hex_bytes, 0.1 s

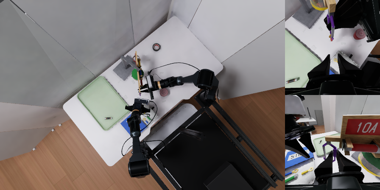R -17 1124 187, -94 26 -22, -23 -1 97, 10. L -22 1143 95, 11 86 50, 99 -4 -14, 22. Camera 1284, 0 99 14, 100 0 0

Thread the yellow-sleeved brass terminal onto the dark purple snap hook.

800800800800800800FFF7FF8187EA81F7CA76AC7B
